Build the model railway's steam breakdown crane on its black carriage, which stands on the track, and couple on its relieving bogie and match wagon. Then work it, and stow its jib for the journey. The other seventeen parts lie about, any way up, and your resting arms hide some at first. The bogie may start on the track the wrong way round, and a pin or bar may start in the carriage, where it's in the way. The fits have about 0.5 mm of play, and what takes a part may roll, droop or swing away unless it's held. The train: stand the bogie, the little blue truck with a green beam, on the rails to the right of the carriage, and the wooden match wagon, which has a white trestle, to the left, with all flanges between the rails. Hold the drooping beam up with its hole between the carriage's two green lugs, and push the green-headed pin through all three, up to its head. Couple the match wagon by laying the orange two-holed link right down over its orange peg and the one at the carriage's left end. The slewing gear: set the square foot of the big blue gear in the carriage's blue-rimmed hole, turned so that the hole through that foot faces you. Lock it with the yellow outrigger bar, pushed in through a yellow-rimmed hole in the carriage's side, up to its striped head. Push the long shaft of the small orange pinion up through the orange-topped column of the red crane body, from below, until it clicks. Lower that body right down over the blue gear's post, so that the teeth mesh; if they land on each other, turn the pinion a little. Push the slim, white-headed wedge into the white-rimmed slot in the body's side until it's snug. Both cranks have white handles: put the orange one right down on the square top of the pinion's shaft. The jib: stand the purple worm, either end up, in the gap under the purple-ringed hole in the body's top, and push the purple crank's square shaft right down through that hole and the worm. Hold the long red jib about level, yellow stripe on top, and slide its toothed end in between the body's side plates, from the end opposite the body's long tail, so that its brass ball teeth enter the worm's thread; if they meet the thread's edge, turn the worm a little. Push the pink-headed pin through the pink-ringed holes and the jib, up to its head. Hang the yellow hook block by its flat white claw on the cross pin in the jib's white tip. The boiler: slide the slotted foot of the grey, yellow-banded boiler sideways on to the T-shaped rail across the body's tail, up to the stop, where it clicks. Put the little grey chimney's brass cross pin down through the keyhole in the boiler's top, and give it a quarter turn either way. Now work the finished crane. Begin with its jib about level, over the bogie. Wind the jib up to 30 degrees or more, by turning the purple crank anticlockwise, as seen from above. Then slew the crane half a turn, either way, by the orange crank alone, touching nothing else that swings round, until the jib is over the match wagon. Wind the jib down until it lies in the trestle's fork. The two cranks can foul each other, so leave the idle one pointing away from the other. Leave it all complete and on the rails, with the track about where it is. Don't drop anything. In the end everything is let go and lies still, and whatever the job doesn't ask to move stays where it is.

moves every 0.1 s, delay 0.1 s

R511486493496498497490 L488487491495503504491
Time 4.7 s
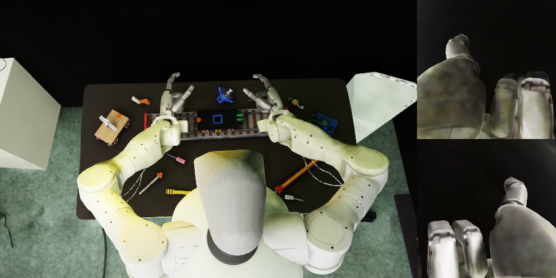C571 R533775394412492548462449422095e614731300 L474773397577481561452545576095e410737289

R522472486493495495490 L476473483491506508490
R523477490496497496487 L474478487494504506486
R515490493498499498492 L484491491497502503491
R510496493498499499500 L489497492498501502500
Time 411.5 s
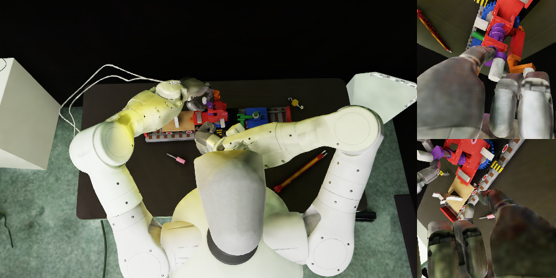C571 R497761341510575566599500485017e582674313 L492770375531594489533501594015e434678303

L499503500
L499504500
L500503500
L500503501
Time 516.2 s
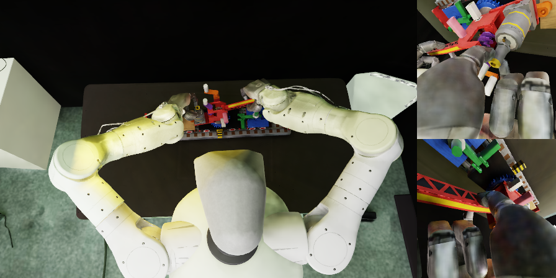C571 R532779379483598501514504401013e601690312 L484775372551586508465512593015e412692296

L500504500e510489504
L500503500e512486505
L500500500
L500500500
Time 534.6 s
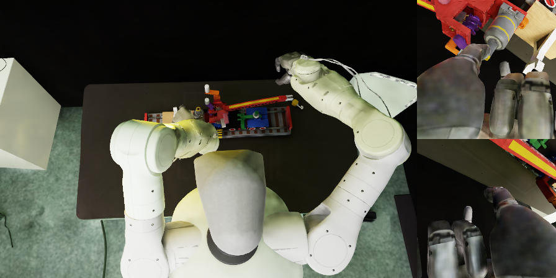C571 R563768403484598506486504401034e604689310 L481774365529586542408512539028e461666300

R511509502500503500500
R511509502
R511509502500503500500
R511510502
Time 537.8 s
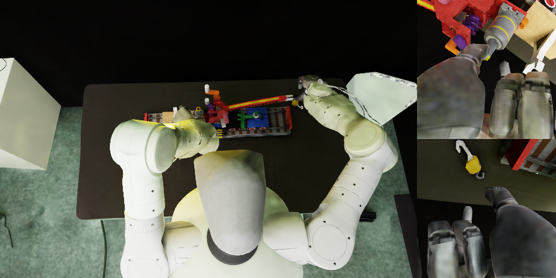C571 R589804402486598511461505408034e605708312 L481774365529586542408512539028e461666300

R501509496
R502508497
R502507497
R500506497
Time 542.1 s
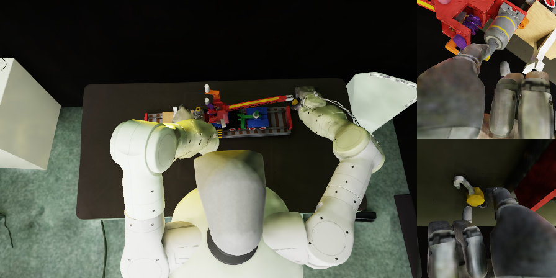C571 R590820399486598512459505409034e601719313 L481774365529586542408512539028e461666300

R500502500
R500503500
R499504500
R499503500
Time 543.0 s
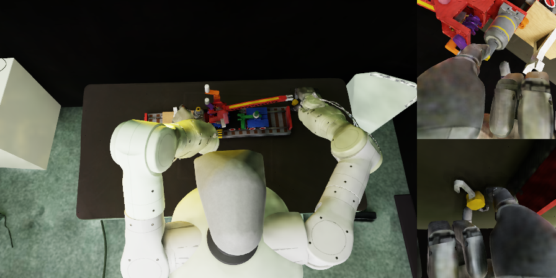C571 R590821399486598512459505409034e601720314 L481774365529586542408512539028e461666300

R500500500500500501474
R501501500500500500491
R501500500500500500492
R500500500500500500492
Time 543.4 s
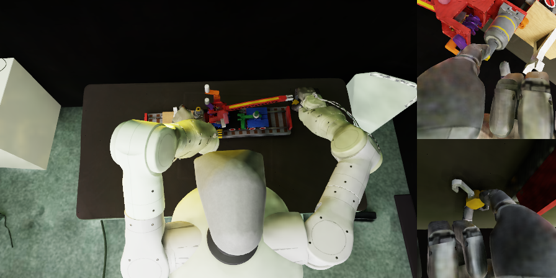C571 R590821399485598512459505409021e601719313 L481774365529586542408512539028e461666300

R500500500500500500492
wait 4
R499487500499501501490
R499473499499502502490
R499463500499507507490
R496460499498512512490
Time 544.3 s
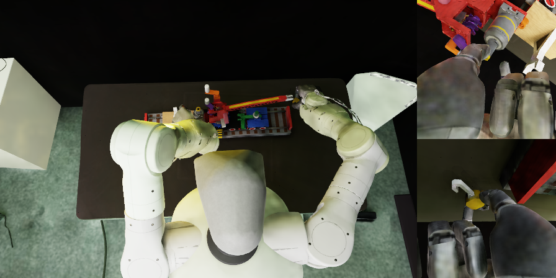C571 R589812399481598511455501411021e605714312 L481774365529586542408512539028e461666300

R496461499498513514490
R496464498497513514490
R497466497496514513490
R497468497497514513490
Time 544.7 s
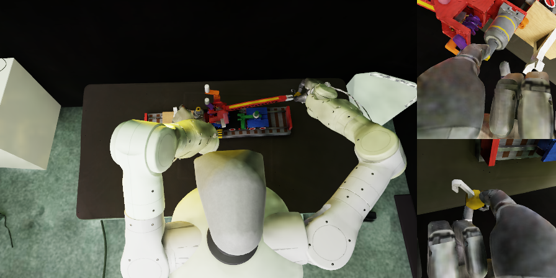C571 R587797398464593511439486422021e612706307 L481774365529586542408512539028e461666300

R498471497497514513490
R499473497496514513490
R498475496495514513490e506487492
R499477496495513513490e505486493
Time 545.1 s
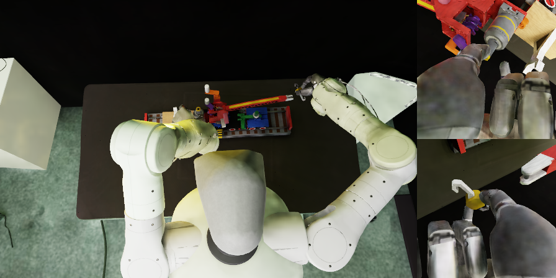C571 R585785396449585514428468438021e617702302 L481774365529586542408512539028e461666300

R500479496496513513490
R500482495495514512490
R500485495495515512490
R500486495495515512490e502488495
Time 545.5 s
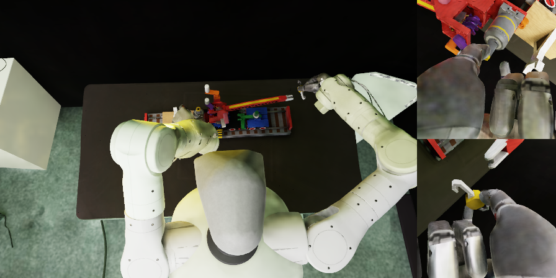C571 R585777394438576520425450457021e619698299 L481774365529586542408512539028e461666300

R502488495495514512490e500486496
R501488496495514511490
R502492495494515511490
R502493495495515512490
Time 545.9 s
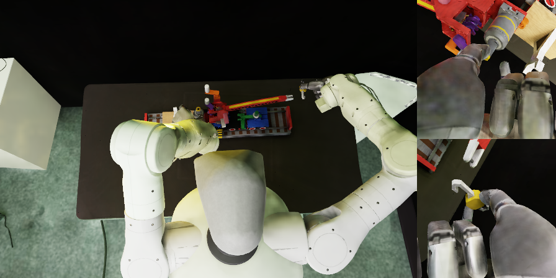C571 R586773392431566528428434479021e620694297 L481774365529586542408512539028e461666300

R501495495495514511490
R502497494495514511490
R501497495495514511490
R503499495495515512490
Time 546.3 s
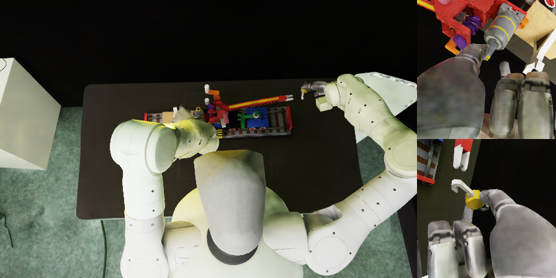C571 R587772390427557538438421500021e620690296 L481774365529586542408512539028e461666300

R502500495495515512490
R503502494495515511490e501496496
R502503495495514511490
R502503495496514512490
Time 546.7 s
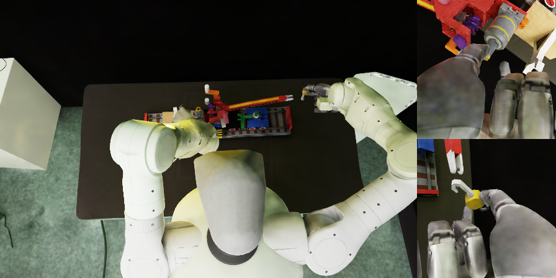C571 R588772388428548550454413518021e621690294 L481774365529586542408512539029e461666300

R502505494495515513490
R502505495495515512490e501498498
R502506495496514512490e500497499
R501505497497513512490
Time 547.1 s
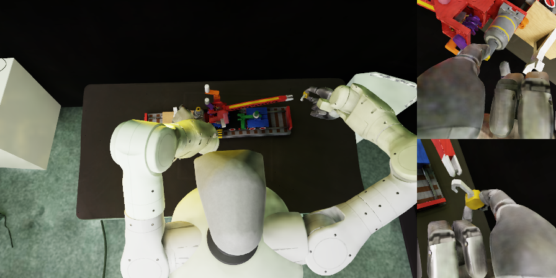C571 R588774386432539562477408532021e623691292 L481774365529586542408512539029e461666300

R502508496496514513490
R501508496496514513490
R501508496496514513490
R501508496496514514490e503505497
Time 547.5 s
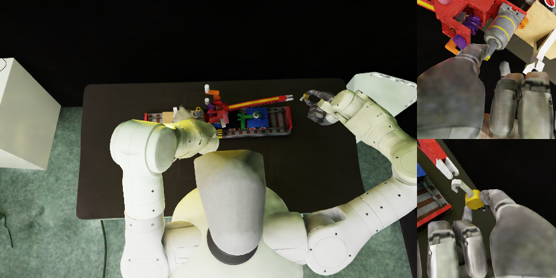C571 R589777384440531573502409541021e625694290 L481774365529586542408512539029e461666300

R500508496496513514490e502504498
R499507497497512514490
R499508497496513514490
R499508498496513514490
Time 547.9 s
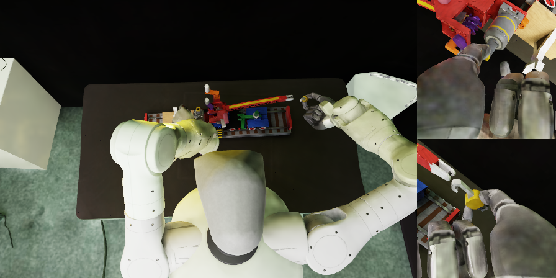C571 R589781383449525583530415543021e627697289 L481774365529586542408512539029e461666300

R498507498497512514490
R497507498497512515490
R497507499496512515490
R496506500496511515490
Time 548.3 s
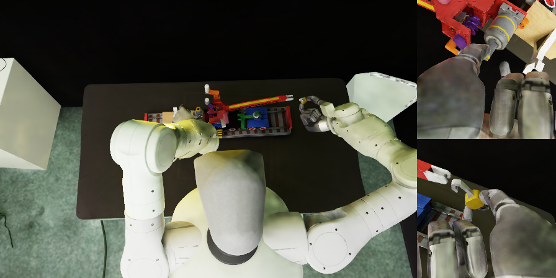C571 R588784382460520590555427541021e628701288 L481774365529586542408512539029e461666300

R495505500497511515490
R495505500497511515490
R495503501497510514490
R494502502497508513490
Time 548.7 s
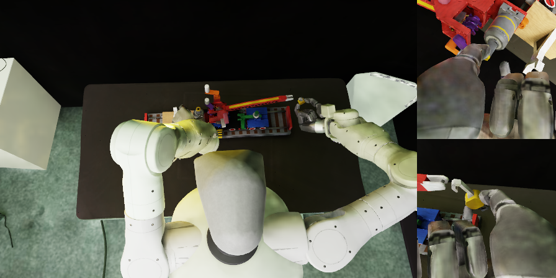C571 R586785383471518594575443534021e628704288 L481774365529586542408512539029e461666300

R494502501497507510490
R495501501498505508490e502509497
R496500502499504507490e502509496
R497501500498504507490
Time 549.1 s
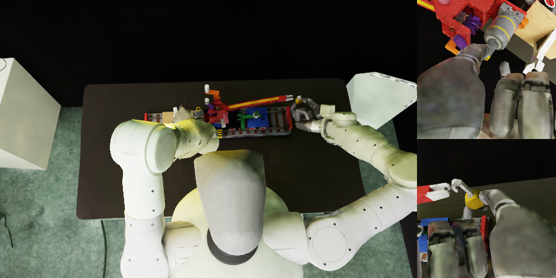C571 R584786383477518596584455529021e628707288 L481774365529586542408512539029e461666300

R496500501498504506490
R496500501499504505490
R498500501499502504490
R498499501499502503490
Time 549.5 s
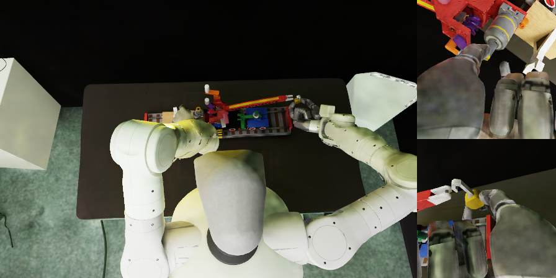C571 R582786384480519596589462526021e629708288 L481774365529586542408512539029e461666300

R497499501499502504490
R496499501499502504490
R496499502499503504490
R497499502499503504490e502507497
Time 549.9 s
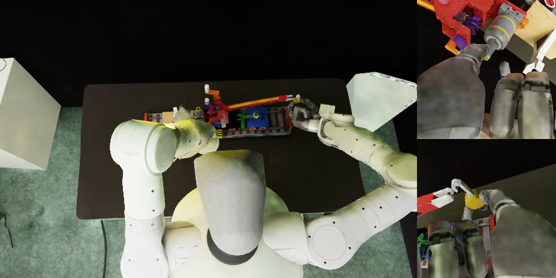C571 R581785384483520596592468523021e629709288 L481774365529586542408512539029e461666300

R497499501499502504490e502508496
R498501500499502504490
R497500501499502504490
R498499501499502503490
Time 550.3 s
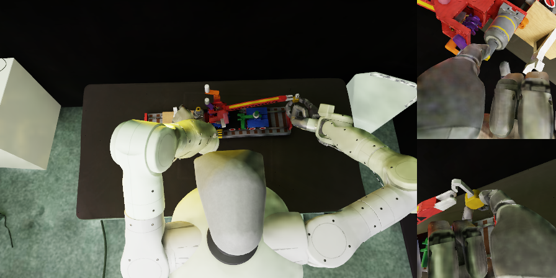C571 R580785385484520597594474521021e629711287 L481774365529586542408512539029e461666300

hold
hold
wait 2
R498501500501499501490
R497501499502497501490
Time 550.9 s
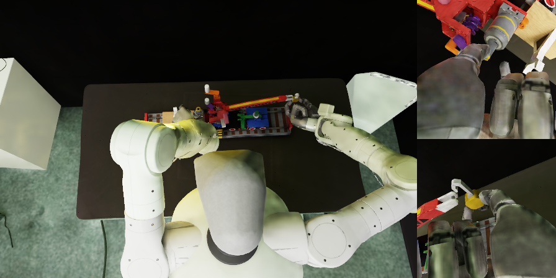C571 R580785385484520597595475520021e629711287 L481774365529586542408512539029e461666300

R497501499501497501490
R497501499
R496501499
R496501500501500501490e501507497
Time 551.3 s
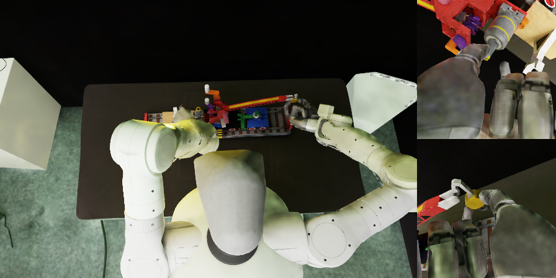C571 R578785384482519596594476523021e628712288 L481774365529586542408512539029e461666300

R496500500e502507496
R498501498
R497500499
R497500500
